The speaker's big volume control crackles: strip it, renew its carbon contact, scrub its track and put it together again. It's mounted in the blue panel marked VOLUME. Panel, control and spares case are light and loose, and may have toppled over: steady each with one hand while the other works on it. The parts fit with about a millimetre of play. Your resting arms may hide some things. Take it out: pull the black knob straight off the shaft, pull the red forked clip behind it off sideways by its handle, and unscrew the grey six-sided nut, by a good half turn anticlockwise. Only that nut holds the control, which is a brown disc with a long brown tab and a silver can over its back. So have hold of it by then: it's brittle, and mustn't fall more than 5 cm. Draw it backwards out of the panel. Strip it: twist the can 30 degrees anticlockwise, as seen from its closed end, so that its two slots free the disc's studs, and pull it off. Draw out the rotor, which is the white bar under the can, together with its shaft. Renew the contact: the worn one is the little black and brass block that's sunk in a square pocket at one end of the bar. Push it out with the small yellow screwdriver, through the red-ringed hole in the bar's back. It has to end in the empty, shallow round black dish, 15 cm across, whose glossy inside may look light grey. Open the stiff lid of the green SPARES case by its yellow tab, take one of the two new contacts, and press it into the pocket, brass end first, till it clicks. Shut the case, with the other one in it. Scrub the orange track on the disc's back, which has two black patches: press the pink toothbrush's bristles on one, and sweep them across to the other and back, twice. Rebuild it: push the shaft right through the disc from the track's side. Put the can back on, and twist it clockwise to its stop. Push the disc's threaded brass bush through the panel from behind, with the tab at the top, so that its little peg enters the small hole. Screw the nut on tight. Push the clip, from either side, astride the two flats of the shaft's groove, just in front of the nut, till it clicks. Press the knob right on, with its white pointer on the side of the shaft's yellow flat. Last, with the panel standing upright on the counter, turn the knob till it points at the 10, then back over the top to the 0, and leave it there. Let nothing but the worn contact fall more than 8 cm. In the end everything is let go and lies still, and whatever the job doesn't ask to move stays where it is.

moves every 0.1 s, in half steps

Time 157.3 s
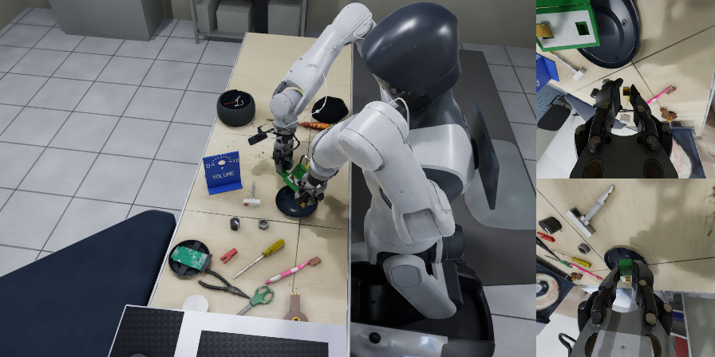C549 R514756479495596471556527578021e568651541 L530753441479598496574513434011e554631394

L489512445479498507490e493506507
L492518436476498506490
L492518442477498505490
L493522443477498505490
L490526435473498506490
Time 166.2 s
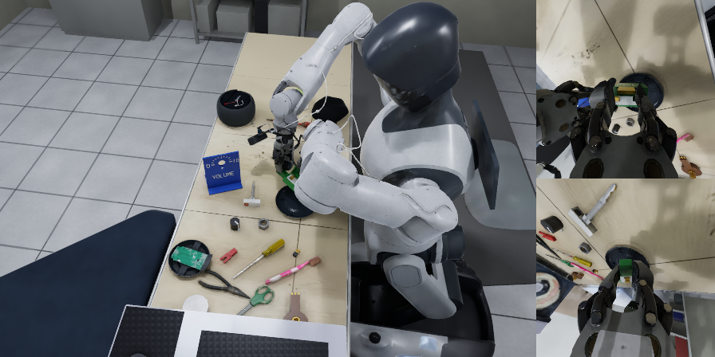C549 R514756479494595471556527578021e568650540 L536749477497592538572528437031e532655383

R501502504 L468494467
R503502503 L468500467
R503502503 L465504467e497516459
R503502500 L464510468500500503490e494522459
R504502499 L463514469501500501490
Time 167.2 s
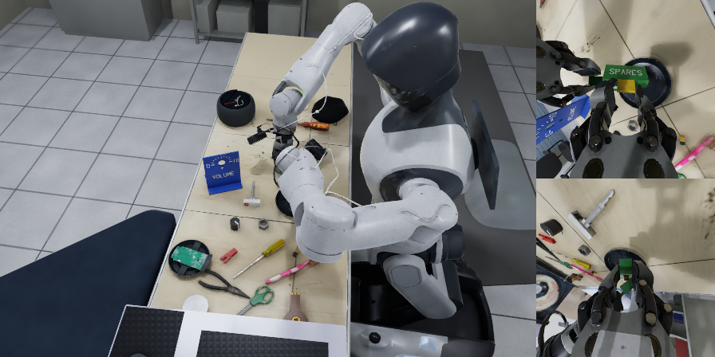C549 R514757480494596472556527578021e568650540 L526752467515583554570530435031e531668361

R506498494 L476520487522506479490
R506498494 L478522488523506481490
R504498493 L479522490523506481490e499564473
R504498493 L480522491522506479490e498562483
R503496492 L480520494520504481490
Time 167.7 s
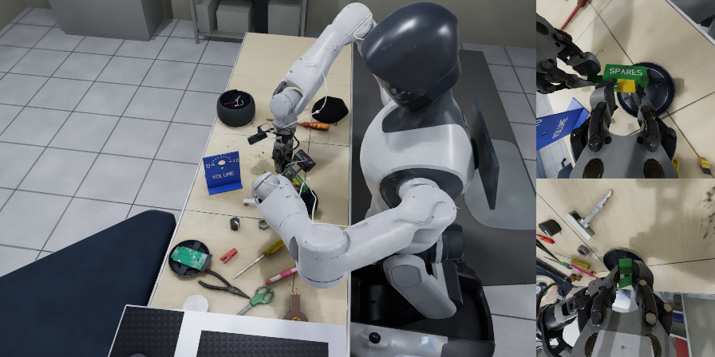C549 R514757481494596472556526578021e568650540 L524756466535565568570531435030e531681355

R503496492 L485516495512502489490
R503496492 L485514495507500493490
R503496492 L486514497507502493490
R503496492 L486516497507502493490
R503496492 L487518498509502495490
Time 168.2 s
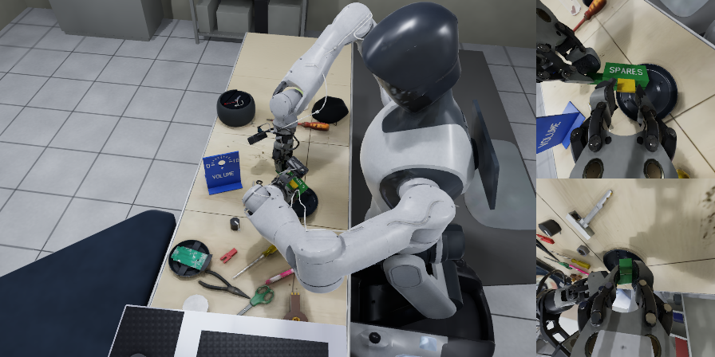C549 R514757481494596472556526578021e568650541 L522758466542555572570530436031e530687355

R503496492 L487516498509502495490
R503496492 L490512498
R502496493 L492508500
R502496493 L493506498
R502496493 L493506498
R502496493 L493506498e497492506
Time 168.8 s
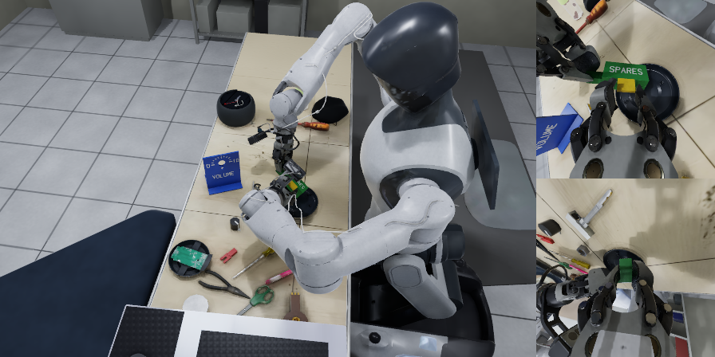C549 R514757481494596472557526578021e568650541 L522759466545551573570531436031e530690356

R502496493 L493506498e497492506
R502496493 L493506498
R502496493 L494506500
R502496493 L494506500
R502496493 L493504498
R502496493 L493504498
R502496493 L494506500
R502498493 L494506500
R502498493 L494506500499498501520
R502498493 L493504498499498501520
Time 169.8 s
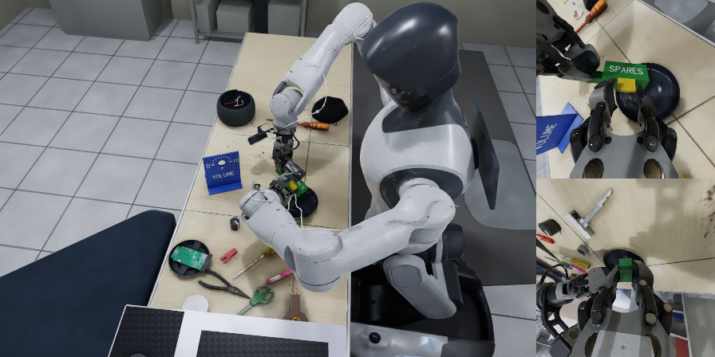C549 R514757480495596471556526578021e568650541 L521760466544552573571531436039e529689357

R502498493 L494504500499500501516
hold
R497500503
R497500503
R497500503
R497500503
R497500503
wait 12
R498474507516492502490
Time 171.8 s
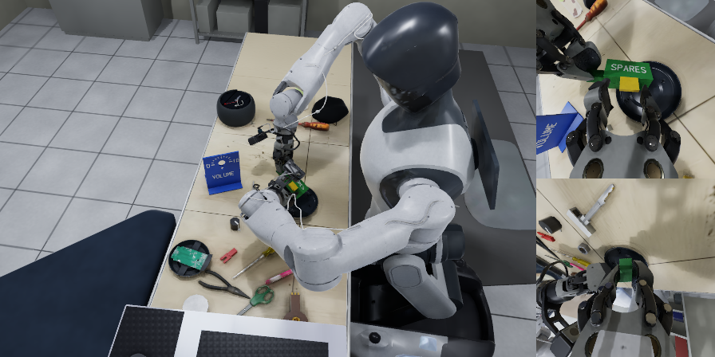C549 R515756480495596473556525579021e569649539 L521760466544552573570531436049e529688357

R497446514528484504490
R488426508530480505490 L489486480
R490424510531480504490 L480472461
R490426510532480502490e528446419 L469466453
R491426511532480502490e529448409 L469468453
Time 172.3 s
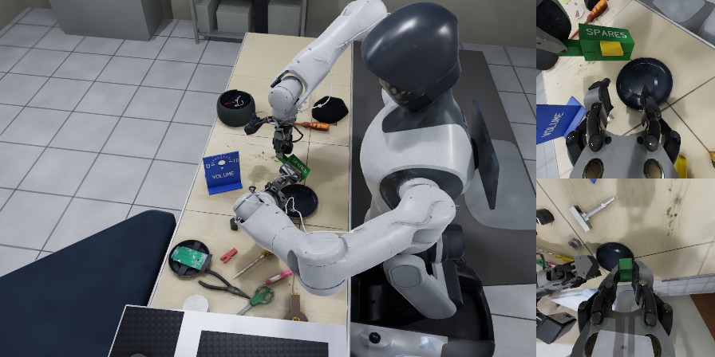C549 R514739484497600500541501591021e573638526 L517755458545552573570530435049e532685353

R491456511523446503490 L469474447496496504496
R496486501511414500490 L470480443491496508500
R504502499506406494490 L479496437481498515500e522456474
R504502499506404494490 L485508435474498519500e523450478
R503502500506404494490e488516531 L489512430470498520500
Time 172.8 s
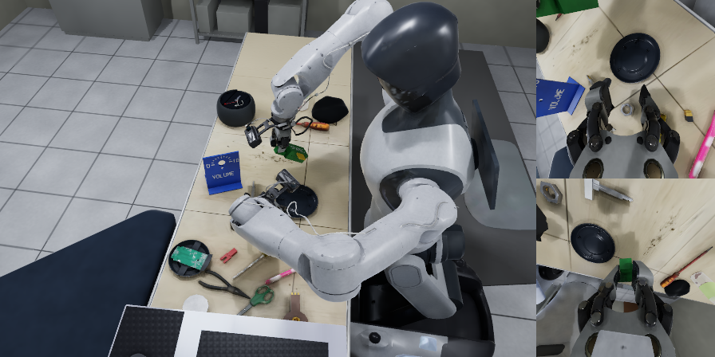C549 R514735486493600507462491592021e575636522 L512754442536568564568527432045e537677346

R504500499504406496490e486522541 L488512432470498520500
R504502493500406494490 L487512435471498519500
R507502496503406494490 L489512436473498521500
R506504497506406494490 L489512439473498521500e523450495
R503504497506404494490e481534543 L492512442471498519500e520444503
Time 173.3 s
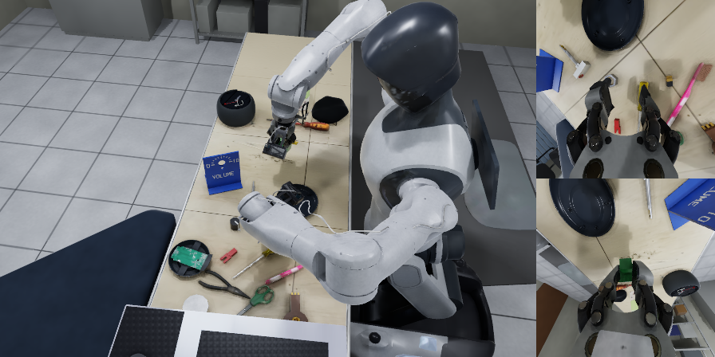C549 R514735487491599505404490526021e571640528 L508758425521588543565520427045e543668342

R503530503514440495490e466538522 L490512440467498520500
R500558508520476495490 L491510445470500520500
R503574511528482492490 L494510450471500519500
R501576513531482492490 L494512450471498519500e509450524
R503546506520488495490 L499508473484500510500e505450531
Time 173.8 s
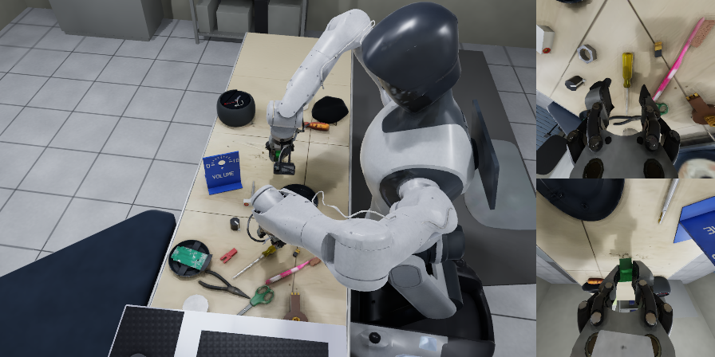C549 R513748490493597523400493499021e562647523 L505760412504598519563512423045e546658344

R501546507517490495490e467530477 L499508470481500509500
R495560513523486495490e458542468 L494510462474498516500
R504552504516490493490 L501508475483500511500
R506546503511494495490 L500508480481500509500e497458549
R498552507510496496490 L495512474474498516500e491448572
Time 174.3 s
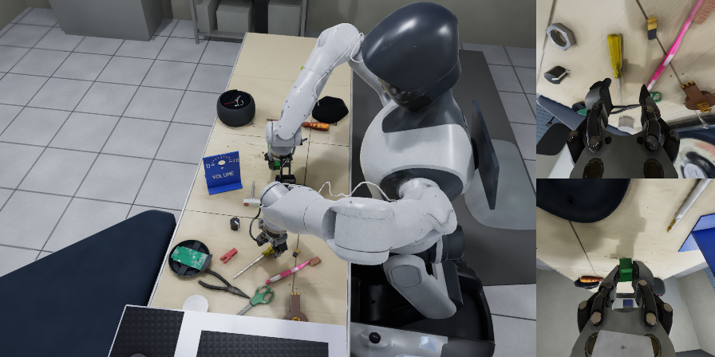C549 R512760492493593535401496490021e554654517 L504763405492600500563505423045e545650353

R504560504507496496490 L500512492470500518500
R504558502 L505512514473500515500
R506540500 L510510540481502509500
R504522502 L513506548491502503500
R501512499e493514507 L509504544496502501500
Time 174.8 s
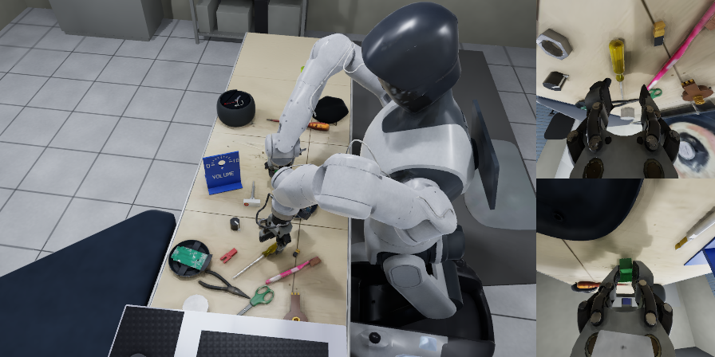C549 R512769492494593537401497489021e550660515 L505764410483597483564498423045e541644372

R503512500e494514508 L505502537
R504510499 L505502531497500503500
R503506500 L502500517
R503512500 L501502507
R503516500 L501502501
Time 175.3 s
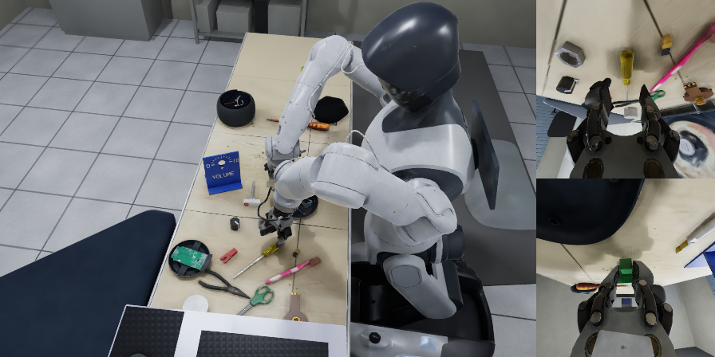C549 R512771492493593537401497489021e550662515 L505765415481596481563497423045e540644378

R503518500
R503512500
R506512500 Le504494510
R503514500 Le505492511
R504516502
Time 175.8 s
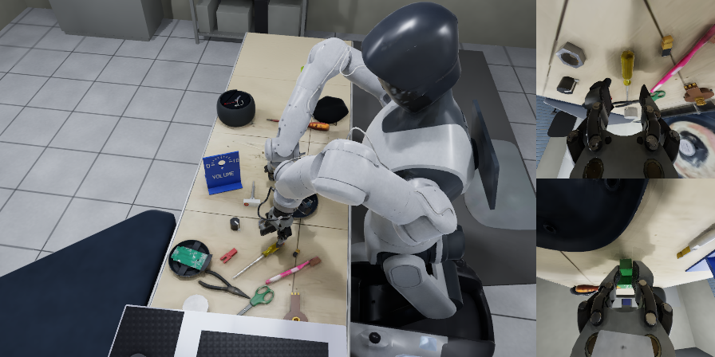C549 R512774492493593537401497489021e549663515 L505765415481596481563498423045e540643380

R504516502
R506510500
R504506499
R504504499499500499525
R504504499499500499525
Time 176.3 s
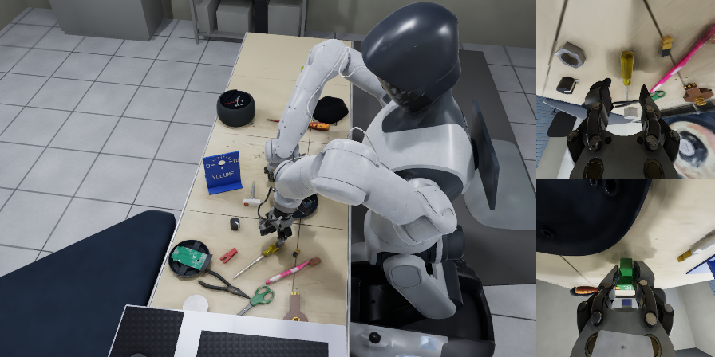C549 R512775492493593537401497489032e548664515 L505765415481596482564498423045e541643380

R504504502500500500521
R504504502501500499505
R506502500
R504502502
hold
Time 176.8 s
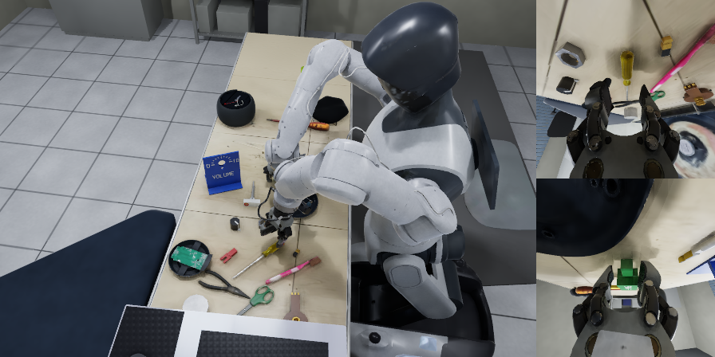C549 R512775492494593537401498489045e548664515 L505765415481596482564498423045e540643380

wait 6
L496518498
L494532497
L494534494499498499500
L493528496
L493522496
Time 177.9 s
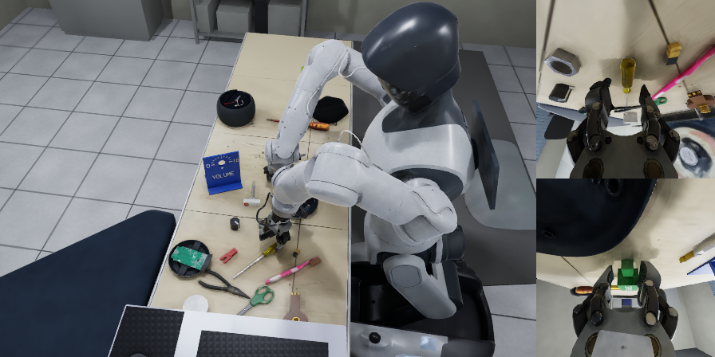C549 R512775492494593537401498489045e548665515 L505771415482597481564497424045e537647381

L494518497
L494514497
L494510497
L494510497
L494510497
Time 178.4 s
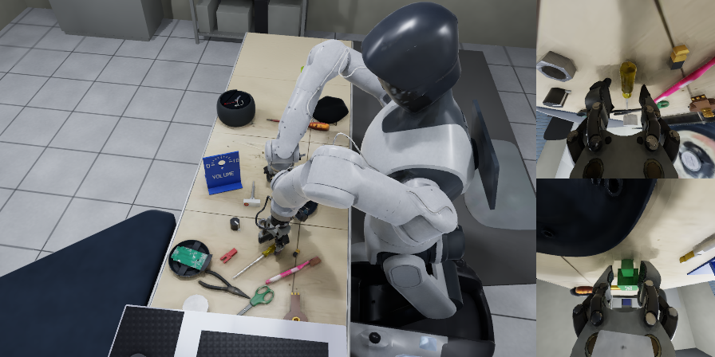C549 R512775492494593537401498489045e548665515 L504774414482597481564497424045e535649382

L496512498
L496510498
L496506498e495510491
Le496508490
L499500501501500501460
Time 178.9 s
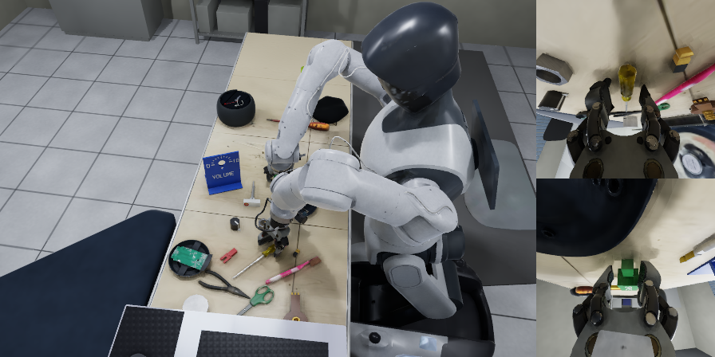C549 R513775492494593537401498489045e548665515 L503776413482597481564497424039e534651381

L499498501501500501460
L499500501500500500468
L499500501500500500478
L497498503500500500478
L499498501500500500478
hold
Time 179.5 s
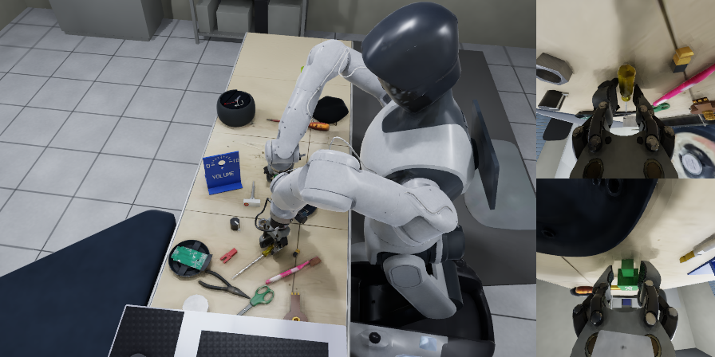C549 R513775492494593537401498489045e548665515 L504776413482597481565497424022e535651380

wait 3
L499472501
L499446501
L510436507509504492490
L522440509515510483490
L528446509519510479490
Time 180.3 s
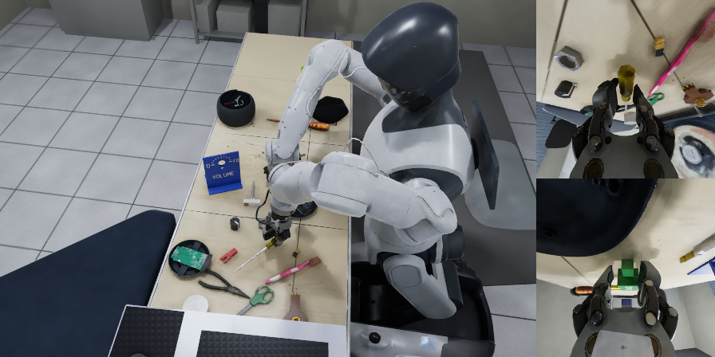C549 R513775492494593537401498489045e548664515 L507764414491599488561496421022e541645372

L532452511520510475490
L534454512520512475490
L531454512522512476490e527496450
R500472494 L531452512525510477490e528496457
R500442489 L530454505522510479490
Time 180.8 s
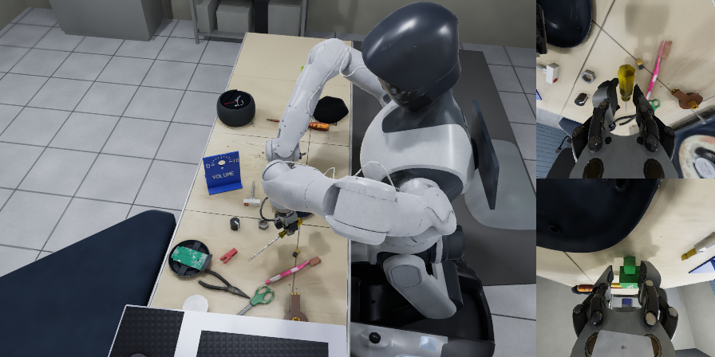C549 R513772492495593537401499489045e549663515 L518752417515599506550498413022e547645357

R485440467490506510492 L531454506523510478490
R477454453483510517492 L532454511525510477490
R475476444477514519494 L531454512526510478490e519500476
R470492440474516519500e498510521 L531454509525510479490e520492486
R472498438473518518500e494518522 L531456504523510481490
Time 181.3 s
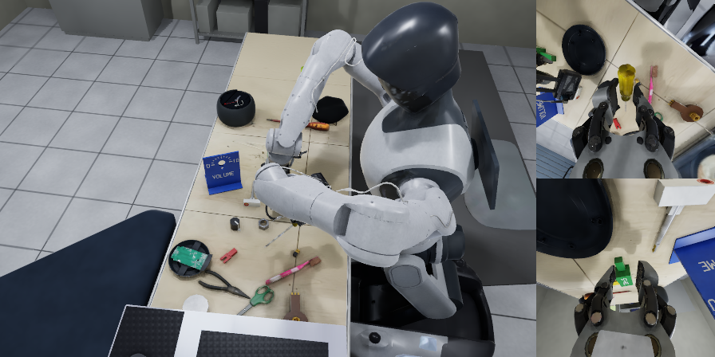C549 R508765480485596522401484503037e551660518 L528740421537590525541509409022e551647349

R473500437470518518500 L532456505525510479490
R481500463483510511500 L517474503516504488490e510486504
R487500469486508508500 L513480502513504490490e510478513
R480500461481512509500 L521474502513506488490
R483498461481510509500 L518474502514504489490
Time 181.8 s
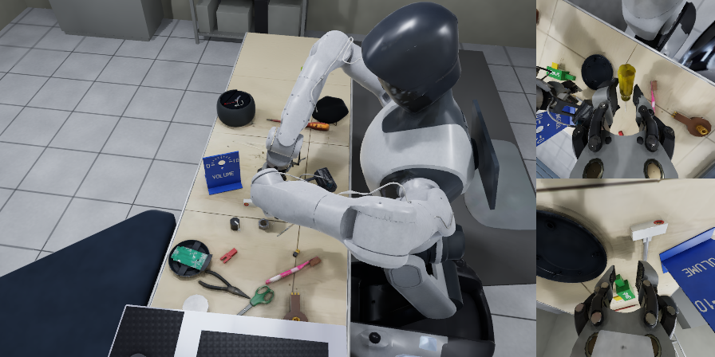C549 R503766469477597507405476517037e550662520 L534732422550579536537518409022e553645348

R489498477489506505500 L508486500509502495490e507484510
R491498481491504503500e496514510 Le505476523
R488500478490506504500
R489500480490506504500
R492498483490504504500
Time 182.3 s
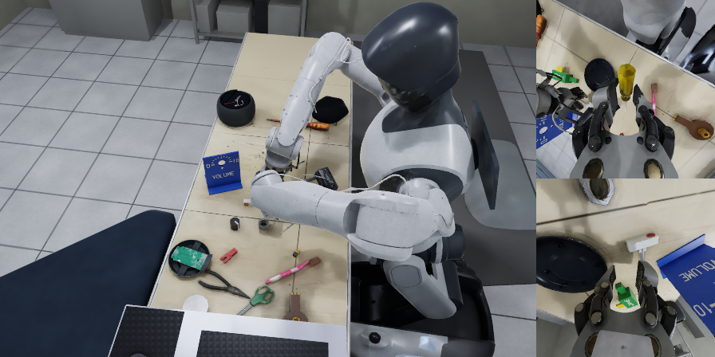C549 R501766464474596501406474524037e549665522 L535731422551577538537520409022e555643350

R490498484493504504500 Le502482523
R492498486494504503500 Le504478527
R492498486493504504500
R492498486493504504500
R495498489494502503500
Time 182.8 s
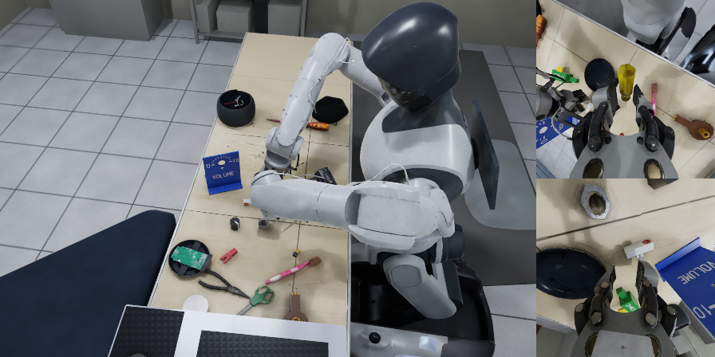C549 R499766461471596497408473528037e549666523 L535731422551577538537520409022e555640353

R496498493486538500500
R497498497479574498500 Le501490516
R500500497476582495500 Le502488517
R502500496476580495500e491552531
R497498497476582495500e491560534
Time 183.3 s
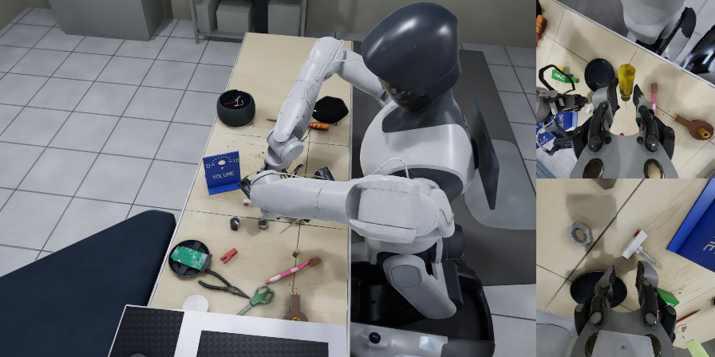C549 R499766460471596499446485583037e548673527 L535731422551577538537520409022e555639354

R500500494473584495500
R497500494475584497500
R502502496475582497500
R499500499486546497500
R490494510497524503500e505458485 Le500494508
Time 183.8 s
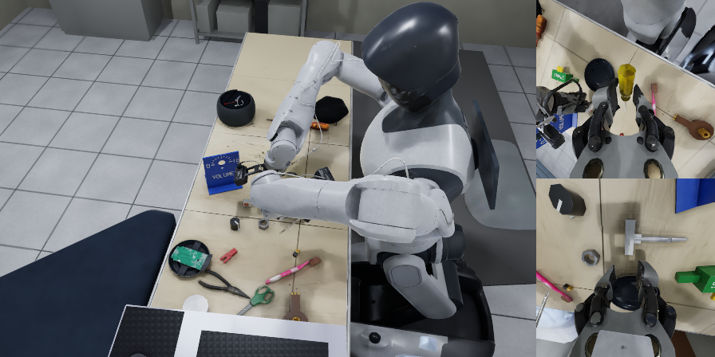C549 R499766458475597497501504600037e547677529 L535731422551577538537520409022e555639355

R487492510503506506500 Le500494508
R496498501
hold
hold
R490516501497502503500
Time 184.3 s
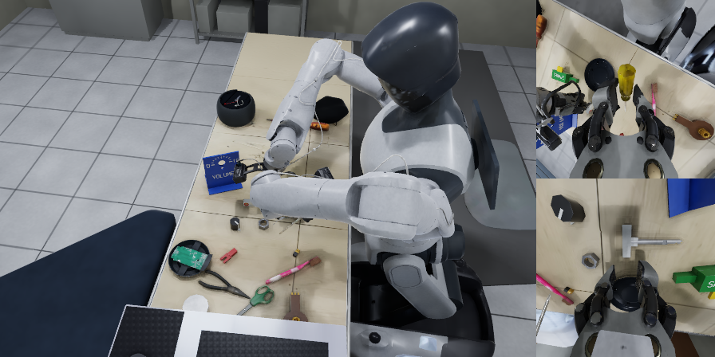C549 R498766458473596497503504600037e547675528 L535731422551577538537520409022e556638356

R484528501496504504500
R486532502494504503500
R490526501e499492487
R491522503e498478477
R487512504
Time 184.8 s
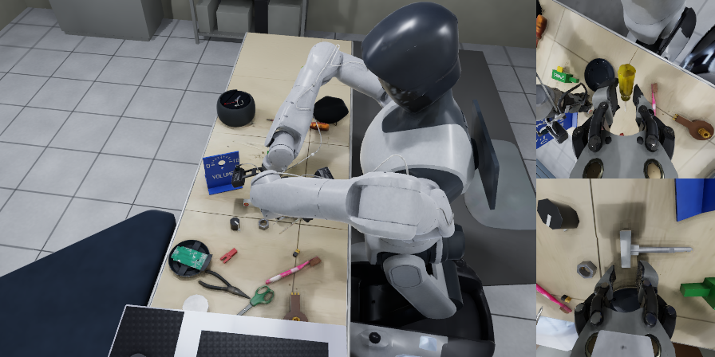C549 R496773458472596495504507600037e547676527 L535731422551577538537520409022e556638356

R490510501
R493508498
R494508500e501474475
R492508500e501468469
R487506507
